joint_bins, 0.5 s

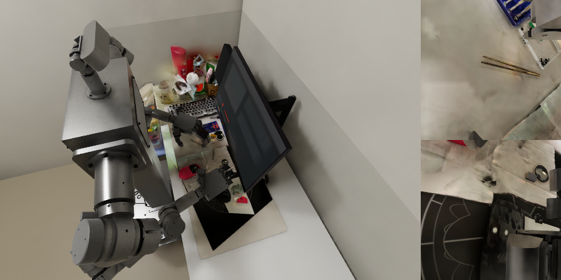R joints -136 96 -130 131 115 9 50, 308 -148 81, -2 51 -86, -97 21 14, 71, tips -60 -52 145, -80 -134 144, -54 -150 141, -6 -90 64. L joints -34 -114 -83 117 -89 -42 -55, 260 94 53, -17 -18 -97, 98 -14 -14, 98, tips -59 60 142, -82 170 130, -59 195 128, -11 105 32. Camera 181 -537 973, 16 55 -82, 96 -28 0

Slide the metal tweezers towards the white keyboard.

138 114 112 130 128 140 113 132 128 125 127 131 133 126 131 133 127 128 128 128 158 121 137 127 88 131 179 196 128 128 128 128 128 128 128 128 128 128 128 128
